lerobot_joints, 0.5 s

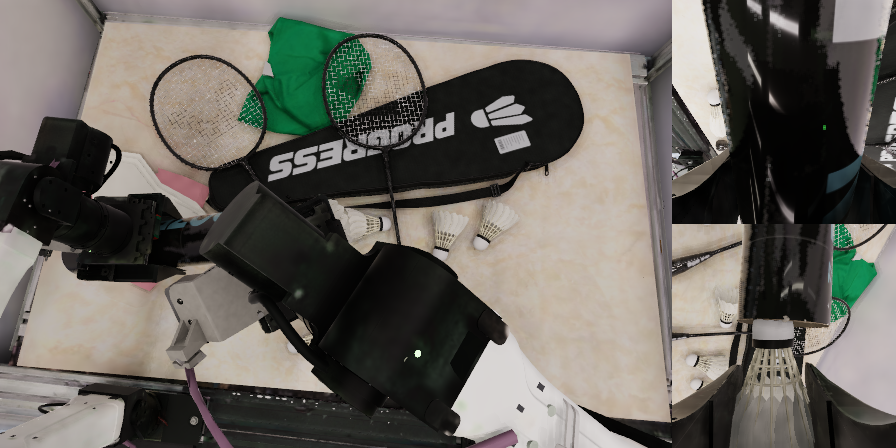R joints 62 112 137 -83 7 -62, 252 49 321, 33 41 -85, 76 42 50, 45. L joints -1 83 75 -80 8 -95, 248 247 179, 1 -13 -99, 100 8 0, 62. Camera 149 3 776, 25 3 -97, 10 -99 -1
{"right_j1.pos": 62.0, "right_j2.pos": 112.2, "right_j3.pos": 136.6, "right_j4.pos": -82.5, "right_j5.pos": 6.7, "right_j6.pos": -62.1, "right_grip.pos": 52, "left_j1.pos": -0.6, "left_j2.pos": 82.5, "left_j3.pos": 74.6, "left_j4.pos": -80.3, "left_j5.pos": 7.6, "left_j6.pos": -95.1, "left_grip.pos": 71}

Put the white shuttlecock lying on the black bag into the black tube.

{"right_j1.pos": 62.9, "right_j2.pos": 115.1, "right_j3.pos": 137.7, "right_j4.pos": -81.7, "right_j5.pos": 7.2, "right_j6.pos": -59.6, "right_grip.pos": 46, "left_j1.pos": -0.6, "left_j2.pos": 82.5, "left_j3.pos": 74.6, "left_j4.pos": -80.3, "left_j5.pos": 7.6, "left_j6.pos": -95.1, "left_grip.pos": 23}
